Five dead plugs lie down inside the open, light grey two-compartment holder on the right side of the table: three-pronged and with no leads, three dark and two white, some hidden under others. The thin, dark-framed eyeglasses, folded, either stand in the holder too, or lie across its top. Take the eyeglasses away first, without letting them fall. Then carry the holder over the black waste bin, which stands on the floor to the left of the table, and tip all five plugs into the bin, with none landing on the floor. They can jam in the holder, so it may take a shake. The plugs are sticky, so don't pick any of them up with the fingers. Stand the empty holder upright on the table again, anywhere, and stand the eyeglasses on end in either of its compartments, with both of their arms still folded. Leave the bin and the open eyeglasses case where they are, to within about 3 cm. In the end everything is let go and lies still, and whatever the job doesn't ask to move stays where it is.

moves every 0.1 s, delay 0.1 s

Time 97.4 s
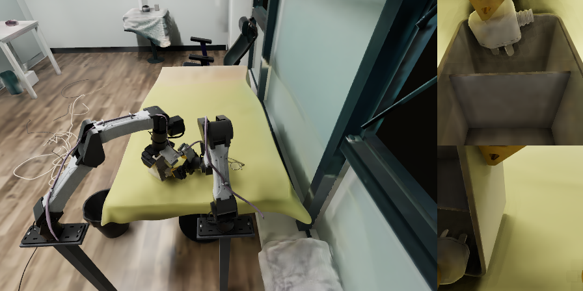C542 R451697440411533532534502594093 L433683434477597512447498416086

L514504492497501495490
L514504492496501495490
L514504491496501495490
L514504492497501495490
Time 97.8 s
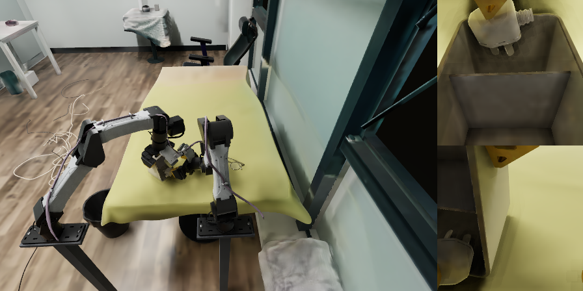C542 R451696440411532531533501594093 L433683434477597512447498416086

R500502500 L508503495497501495490
R500502500500501501500 L503501499496501495490
R500502500 L502501499496501495490
R500502499500501502500 L503500498495501494490
R500502498500501503500 L504500497495501493490
R500504497499501504500 L506500495495501493490
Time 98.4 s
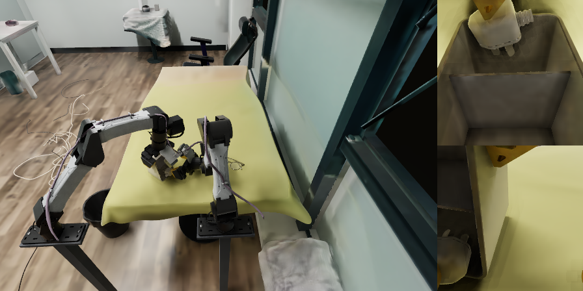C542 R451696441410530532533498594093 L433684434479597511446498416086

R500505494497501503500 L508500494495501493490
R500506493496501503500 L509500494495501493490
R500503494497501503500 L510500493494501492490
R500503494497501504500 L510500493494501491490
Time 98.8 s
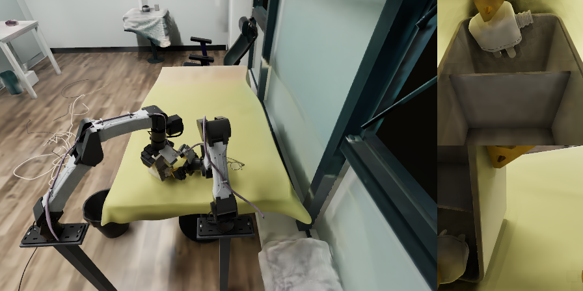C542 R451697441410527533534497594093 L433684434480597511446498416086

R499503494496500503500 L511499492494501491490
R499503493495500502500 L511499492494501492490
R499502494496500502500 L511498492495501492490
R500501495497500501500 L510498493496502493490
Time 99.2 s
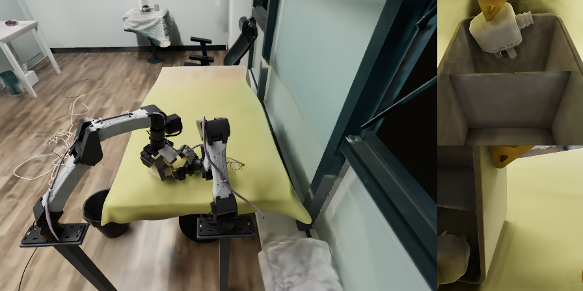C542 R450697441409524533534499594093 L433684434482598508447497415086

R500502494497500501500 L510498493496502493490
R500502495 L510498493496502493490
R500502495497500501500 L510498493496502493490
R500501496 L510498493496502493490
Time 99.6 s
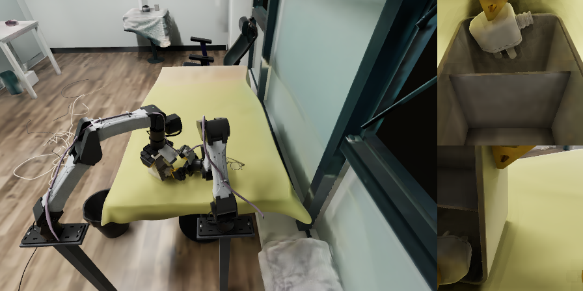C542 R450697441409524533534500594093 L433684434482598509447498415086

R500501497 L510498493496501494490
L511498493496501494490
L511498493496501493490
L511497493496501493490
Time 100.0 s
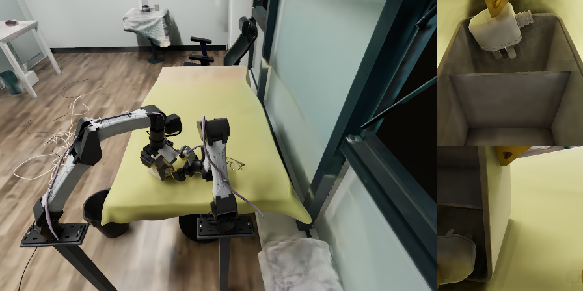C542 R450698440409524533534502594093 L433684434482598509447498415086

L511498493496501494490
R497500501 L511498493496501494490
R495501502 L511498493496502493490
R493501503 L511498493496502493490
R493500506501501501500 L511498493496501494490
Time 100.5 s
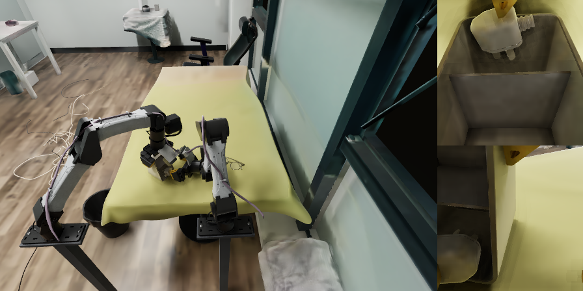C542 R449698438408524531532503595093 L433684434482598509447498415086

R495498508 L510498493496501494490
R495498510502503501500 L511498493496501493490
R494497512502503501500 L511498493496501494490
R494498513502504500500 L510498493496502494490
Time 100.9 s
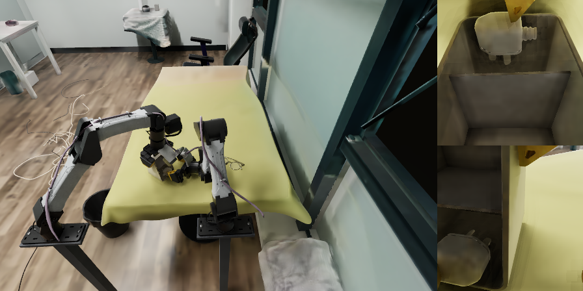C542 R447698438407523530531503595093 L433684434482598509447498415086

R495497514502504500500 L511498493496501493490
R498496514503504500500 L511498493496501494490
R499497514503504500500 L510498493496501494490
R500497513503504500500 L511498493496501493490
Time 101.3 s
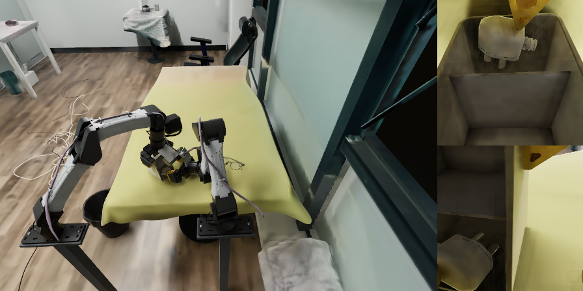C542 R446698438407522530531504595093 L433684434482598509447498415086

R500497513503504500500 L511498493496502493490
R500497513503504500500 L511498493496502494490
R500498510502503499500 L510498493496501494490
R501499507 L511498493496501493490
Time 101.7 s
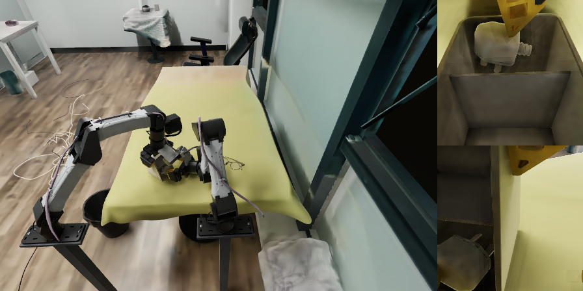C542 R446698440408522532533502594093 L433684434482598509447498415086

R501499503 L511498493496501493490
R500498502 L511498493496501494490
R500498501 L510498493496501494490
R500498501 L511498493496501493490
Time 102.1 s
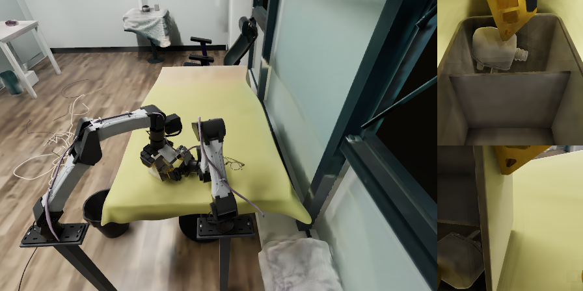C542 R446698441408522533535502594093 L433684434482598509447498415086

R500497500 L511498493496502494490
R500497500 L510498493496502494490
R500497501 L511497493496501493490
R500497501 L511498493496501494490
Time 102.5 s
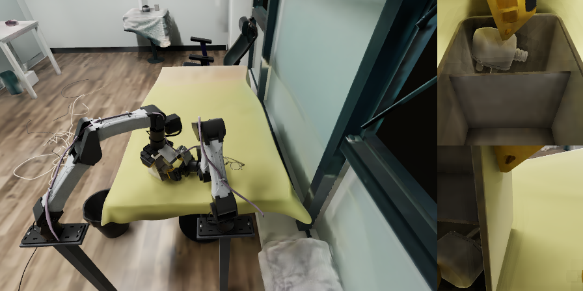C542 R446698441408523533535503594093 L433684434482598509447498415086

R500497501 L511498493496501494490
R500497500 L511498493496501493490
R500497500 L511498493496502493490
R500497500 L511498493496502494490
R500498500 L510498493496501494490
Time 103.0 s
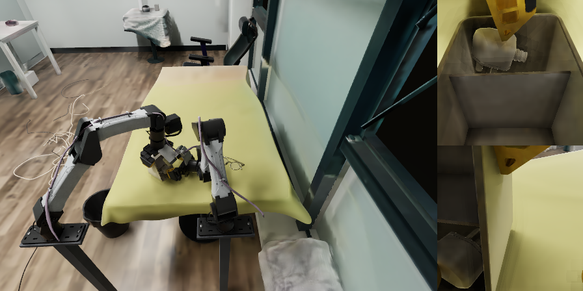C542 R446698441408523533535502594093 L433684434482598509447498415086

L511497493496501493490
L511497493496501493490
L511498493496501494490
R504499497 L507498496497501495490
R507499495499499498500 L504499499498501497490
R517498489498499495500 L502498500498501496490
R527496484498499493500 L500498501497502496490
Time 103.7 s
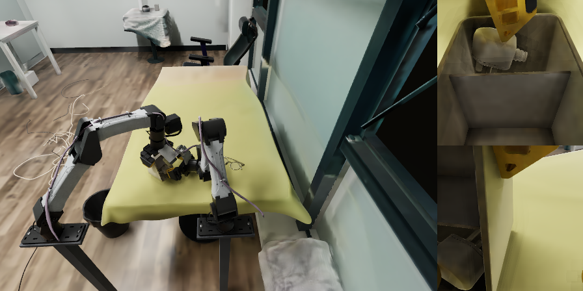C542 R446698441409525533534503594093 L433684434482598509447498415086

R532493484498500489500 L500496500496501494490
R531490486498499486500 L499494499495501491490
R530484493500498482500 L496487499492499485490
R530481501501498478500 L494479500489498480490
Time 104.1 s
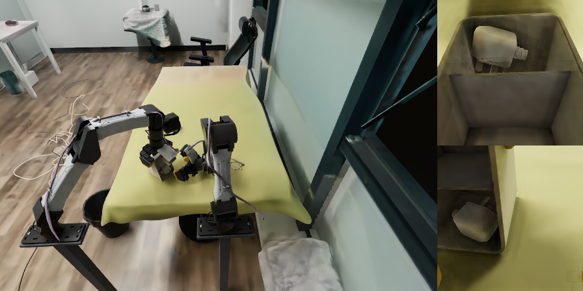C542 R457696435414542528536512592093 L432685435486599506447498415086

R530477514504499474500 L491471500485496474490
R532477520505500472500 L489465499483496470490
R535482521503500470500 L481463500485493465490
R538486521500501469500 L476460501488490461490
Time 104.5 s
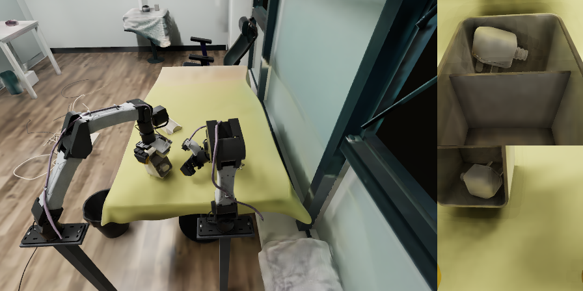C542 R466688434429568520537511592093 L426683438510599490455495411086

R541490523498501468500 L468458503490486458490
R543492525497502467500 L466455506493484455490
R546498526494502467486 L466452507495483454490
R549505525490503466486 L467449507497483453490
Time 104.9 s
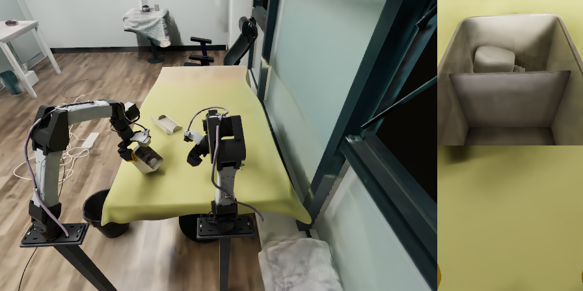C542 R476681438451585516539506592089 L411683441541590484473495404086

R552509527488503465481 L464451509500483455490
R553509530488503464487 L460453512504482458490
R554510531488503464482 L453458516508481463490
R556510530487503464487 L448461519511480467490
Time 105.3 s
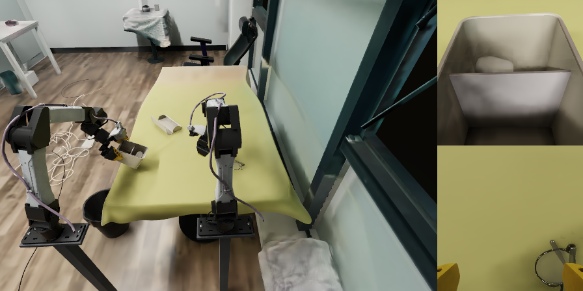C542 R491680446486599502543504590061 L390682446574567497502493400086

R552510526488502467486 L441465522514480471490
R547510524490502470492 L437468524516479475490
R536510517493502477494 L434473525517479478490
R528510513494502483500 L434480523514479479490
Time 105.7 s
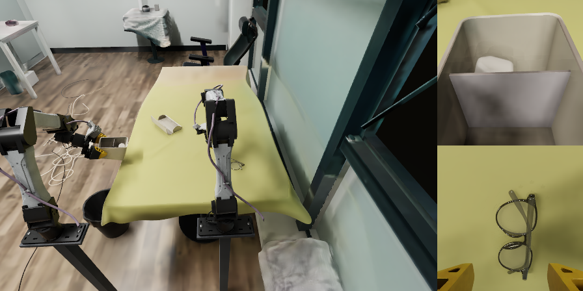C542 R501680452511599492544502590047 L369682453582552522527498404086

R520510507496503489500 L437492520512480480490
R514511505497503493500 L440500518510481481490
R511511502497503495500 L447508514507484482490
R509512502497503496500 L451513512506486482490
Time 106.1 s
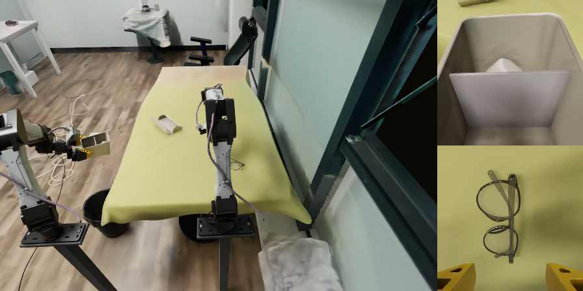C542 R505679454520598491544500590045 L342690461578538550553503415086

R508512502497503496500 L457522509506489485490
R507512501497503497500 L461528506505491486490
R506510501497502497500 L467536504504494489490
R504506500 L468541506506496492490
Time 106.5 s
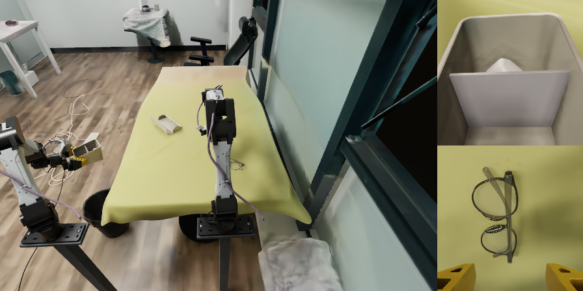C542 R507682455522597488545501589045 L329710461574532560564495423086

R502502500 L467542510508497495490
L466542511510498498490
L469541512508497496490
L472540512506496493490
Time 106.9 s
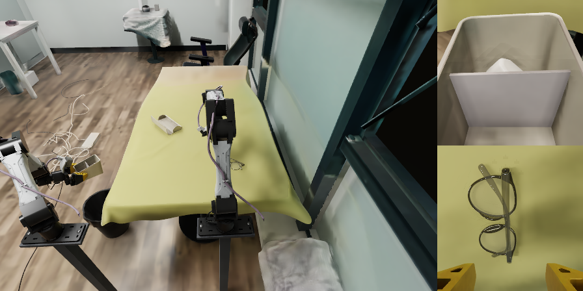C542 R507682455523596487546500589045 L321736460572532562568488428086

L477538513499495487490
L481537513493493482490
L484534514488491476490
L486533515483490472490
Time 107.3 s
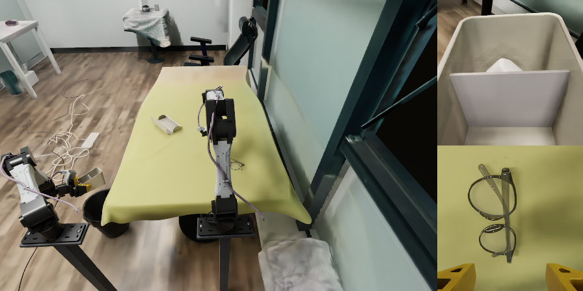C542 R507682455523596487546500589045 L318760459571531563570469436086

L487530515479488468490
L487527515478487466490
L486517516473486462490
L486508516470485458490
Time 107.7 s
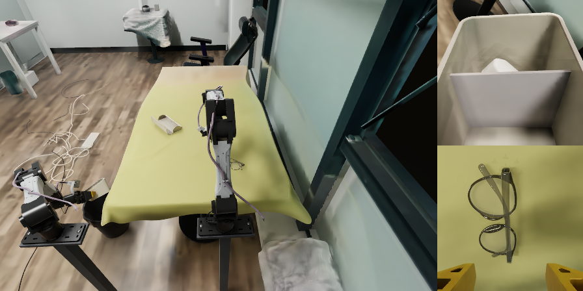C542 R507682455523596487546501589045 L319780458571530563563432462086

L484491518466484454490
L484480518462483450490
L483472519460482448490
L483470519458481447490
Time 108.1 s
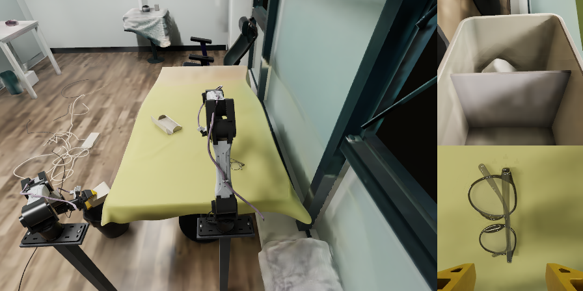C542 R507682455523596487546501589045 L320785458572528564534406504086

L484470518456482444490
L485472516455482443490
L485473515455483442490
L486473514454483442490
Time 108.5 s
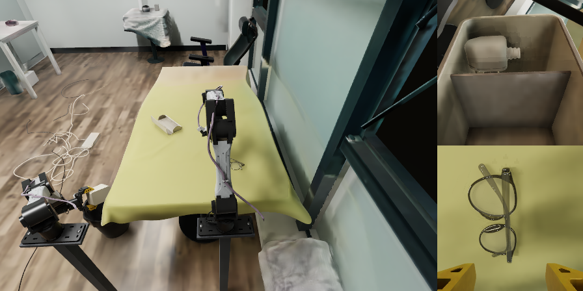C542 R507682455523596487546501589045 L319785459572525565481417553086

L485472515456485444490
L485471515459486447490
L485472514470489458490
L486474513479491467490
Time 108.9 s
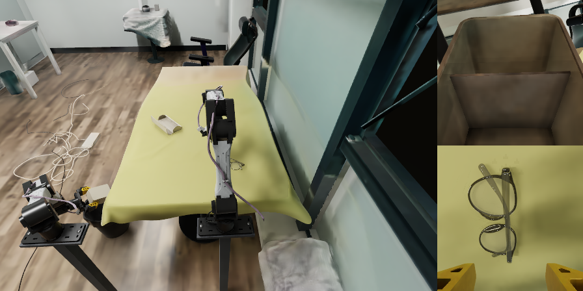C542 R507682455523596487546501589045 L319784460572522566440471575086

L488475511488495477490
L490475509494497484490
L488474511502499491490
L487474512505500495490
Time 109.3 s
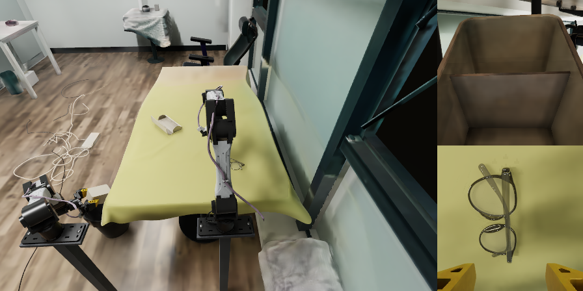C542 R507682455523596487546501589045 L319785460571521567432498573086

L487473513506500496490
L485472515508500498490
L486474514508500499490
L488478512506500499490
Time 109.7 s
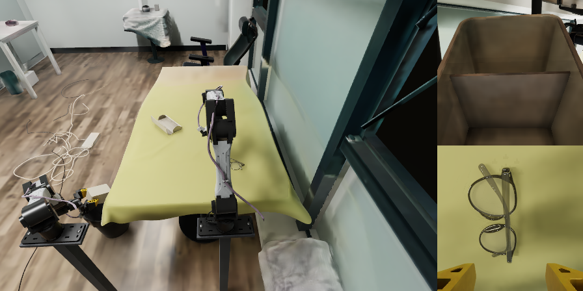C542 R507682455523596487546501589045 L319783460572518568431501573086

L489480512505500501490
L490484511504500502490
L494491506
hold
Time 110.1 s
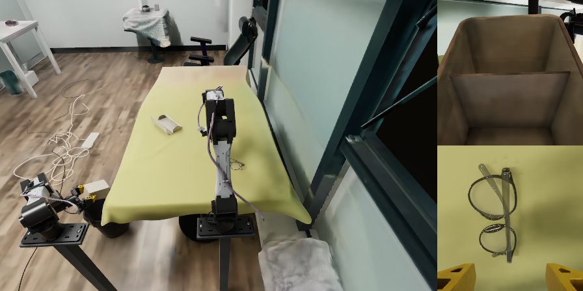C542 R507682455523596487546501589045 L315777464572514568431496573086

L504506496
L505507495
L505507495
L503506497
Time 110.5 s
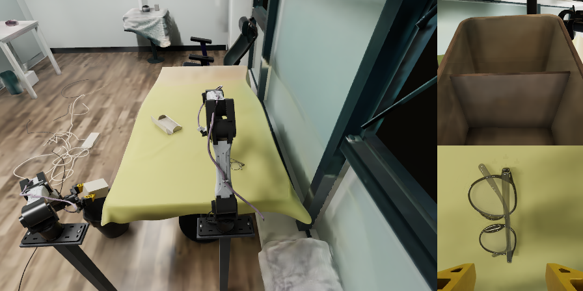C542 R507682455523596487546501589045 L315777464572514569431496573086

L502505498
L502505498
L502504498
L502504498
L502504498
L502504498
L502504498
L502504498
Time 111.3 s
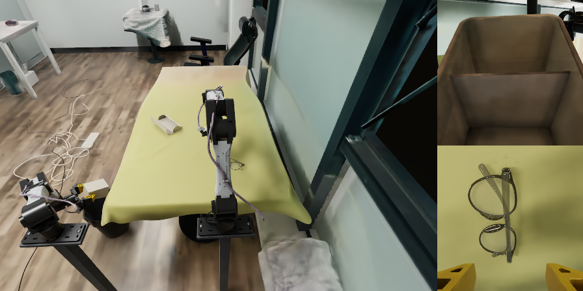C542 R507682455523596487546501589045 L315777464571514569431496572086

L502503498
L502503498
R501504499498500496500 L502503498
R503508497495500493500 L502502499
R506519495491500484500 L501502499
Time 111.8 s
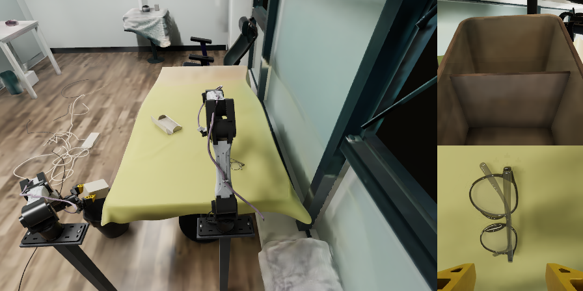C542 R508682454524596486546502589045 L315778463571514569431497572086

R508527495488500477500
R506533497490500479494
R505535500496500484494
R505528503500500489488 L499498502
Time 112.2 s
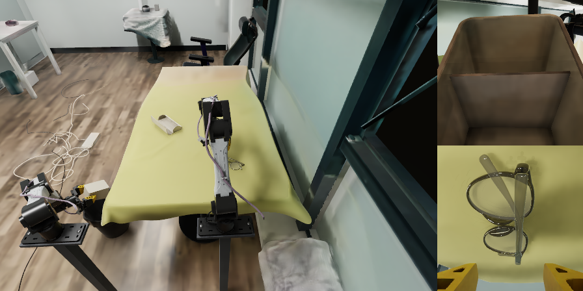C542 R509692451539588472547507588041 L316778463571515568431498572086

R504525501501499493488 L499498502
R502521496499499495489 L499498502
R500517494498499496494 L499498502
R500511495498499496500 L499498502
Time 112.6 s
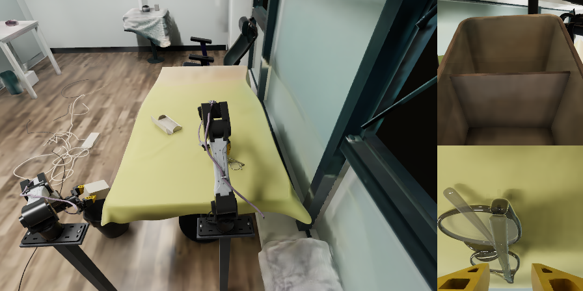C542 R511698452543586473548504588024 L316778463571515568431498572086

R499509496499499497500 L499498502
R499508496499499497494 L499498501
R499508496499499497494 L499499501
R499507496499498497488 L499498501
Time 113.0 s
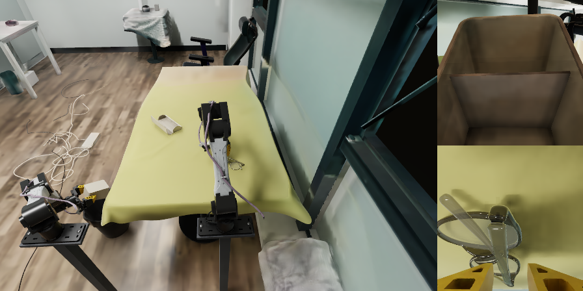C542 R511699453543586473548504588020 L316778463571515568431497572086

R499507496499498497489 L499498501
R499505496499499497492
R500503498499499498495
R501502499500500499495
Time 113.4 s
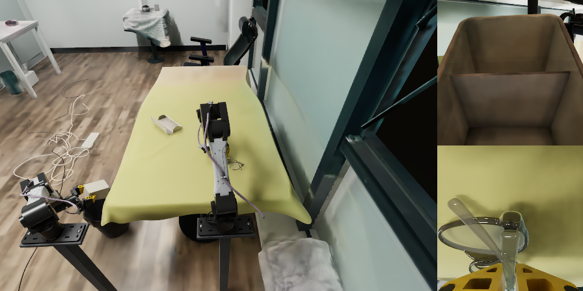C542 R510700452545585473547503588005 L316778463571515568431497572086

R501502499499500500495
R500502499499500500495
R500502499499500500504
R500502499
R500502499
hold
R500502499
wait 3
R500502499 L499496501505502506490
L499492501511503511490
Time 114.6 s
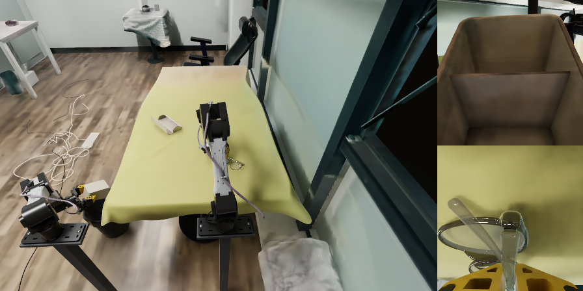C542 R511700452546584473546503589005 L316778463572515568431498573086

L497483503528506529490
L496473505540509541490
R500498499 L495464506549512552490
R500495499 L494460507555514558490
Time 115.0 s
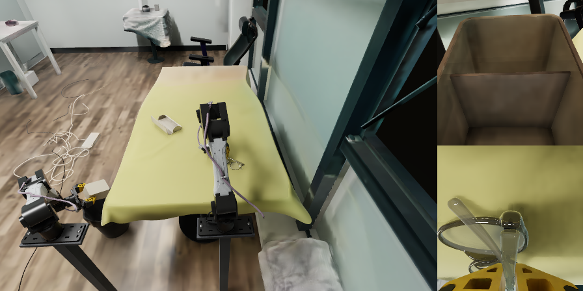C542 R511700452546584473546503589005 L317773461572516567443460571086

R500487500501501503500 L495456506558515561490
R499479501503501505500 L497455503558516561490
R498472501506500511500 L499451502558516560490
R497465503511500518500 L499446502559517560490
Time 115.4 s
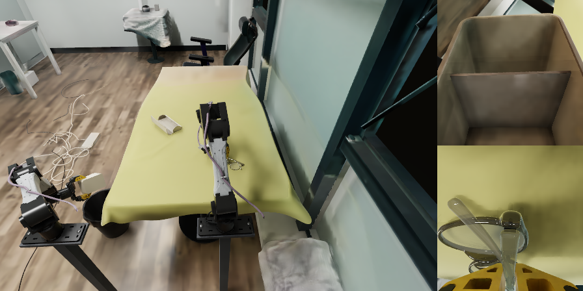C542 R510700451545585472546505588005 L316758462572520567491408537086

R497458505515500523500 L500439503557517558490
R496453506517499526500 L501434503556517556490
R491455504515497527500 L507429503552517551490
R487458502514496527500 L512427504549517547490
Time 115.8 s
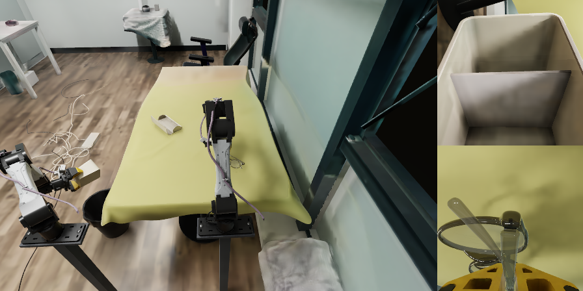C542 R511691451527595482548503588005 L315737462571522567543411483086

R479459500512493528500 L520423503543516541490
R474458499512492528500 L525421502540516536490
R468455498511490529500 L529421501536515532490
R464454497511489529500 L531423500535515530490
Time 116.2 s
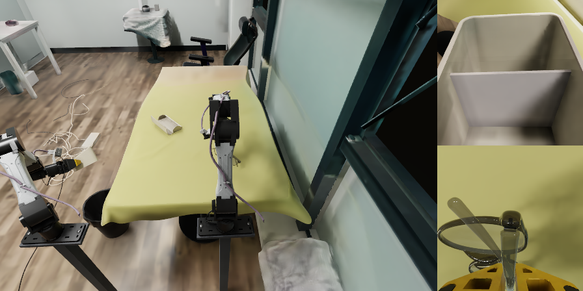C542 R507685451507599489544507590005 L320714463573522564563442448086

R462453496511488530500 L538432496530514525490
R462451495511488530500 L544441494527514522490
R462450496511489530500 L552455490522515516490
R461450497512489530500 L557464487518515513490
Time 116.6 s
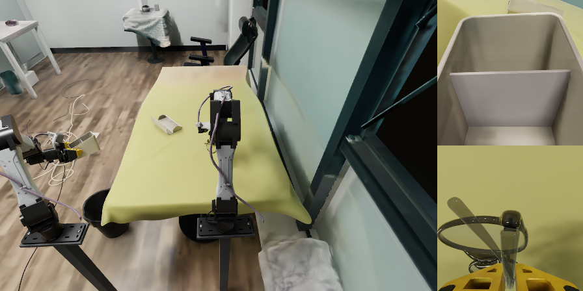C542 R496677449480598492531514594005 L335689463578522558562482424086

R461450498513489530500 L565476483514515509490
R461449499514489531500 L570483480511514506490
R461450498514489531500 L577492477504514502490
R461451497514489531500 L581500474497513499490
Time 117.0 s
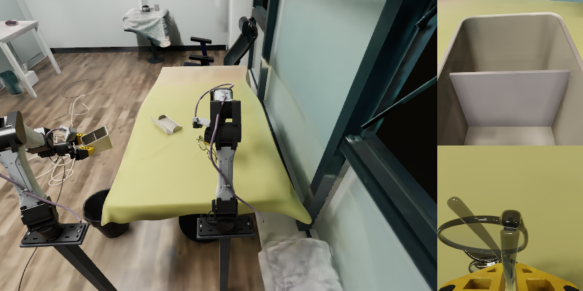C542 R487672448460591493520516597005 L354681459585520549549503413086

R461454495514489531500 L582505473493512497490
R461456493514489531500 L581507473490511497490
R461458490513489531500 L579508473487510497490
R460459491513489532500 L577507475487510498490
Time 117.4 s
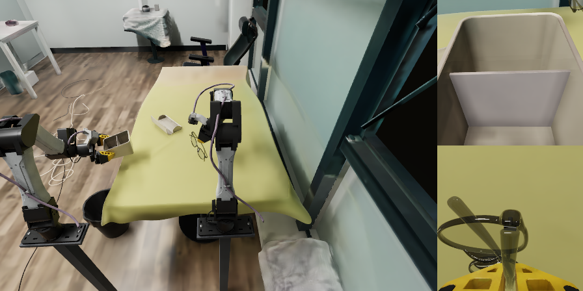C542 R477667446436577493507515599005 L387681449594518530529509405086

R464459492513490529500 L577507476488509499490
R466460492513491527500 L576508478489508499490
R473463494511493522500 L573515479489507500490
R479466494510494518500 L570523481488506501490
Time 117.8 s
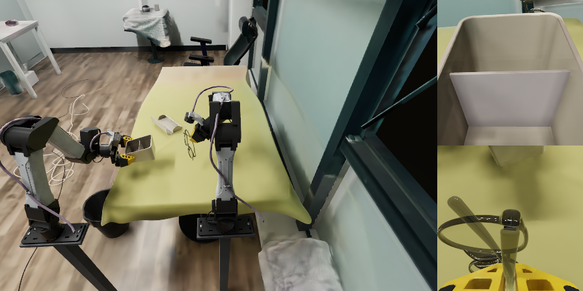C542 R469664445424564491498511599005 L411678441598515514512509401086

R485469496509496514500 L554534491489502502490
R490473496508498511500 L540538502493499502490
R492475497507498509500 L522540508495495502490
R493476497507499507500 L512539510495494502490
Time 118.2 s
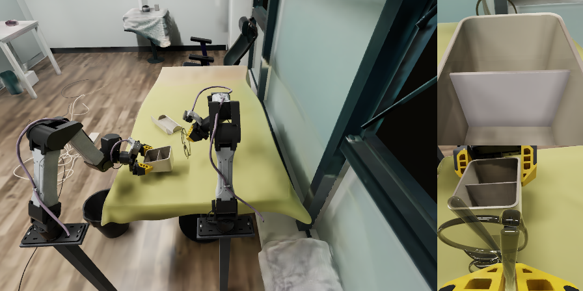C542 R466662445419558490494509599005 L430688435599516503503502400086

R494475498507499507500 L506529509496494502490
R494476497507499507500 L504521507497495501490
R495477497507499506500 L503512507499496501490
R496482498505499504500 L502510506498497501490
